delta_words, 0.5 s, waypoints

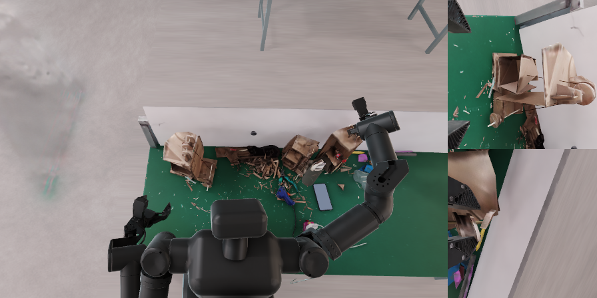R 647 1057 704, 17 87 47, 93 -30 22, 36. L -287 1143 384, 24 56 79, 95 2 -31, 108. Camera 1394, 0 87 49, 100 0 0

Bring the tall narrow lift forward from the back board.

R right 59 up 89 near 93 cw 7 close 7
